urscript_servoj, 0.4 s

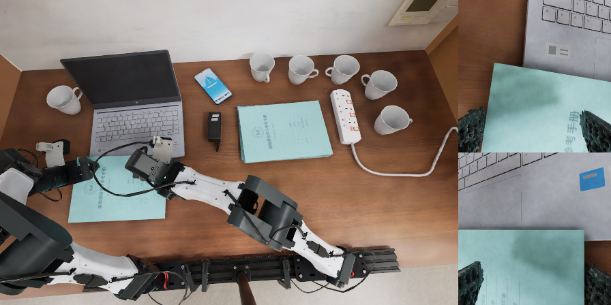R joints 60 138 104 -18 14 62, 330 258 33, 50 41 -76, 2 -89 -46, 84. L joints 46 111 69 -36 26 34, 324 476 48, 48 -16 -86, 10 -97 24, 85. Camera 66 25 789, 36 -2 -93, -6 -100 -1
servoj([1.0554, 2.4105, 1.8157, -0.3096, 0.2405, 1.0887]) # right
rq_move(19) # right
servoj([0.7944, 1.9291, 1.2108, -0.6197, 0.4547, 0.5879]) # left
rq_move(17) # left

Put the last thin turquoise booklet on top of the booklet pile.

servoj([1.0554, 2.4105, 1.8140, -0.3070, 0.2441, 1.0859]) # right
rq_move(20) # right
servoj([0.7922, 1.9271, 1.2070, -0.6182, 0.4571, 0.5834]) # left
rq_move(19) # left
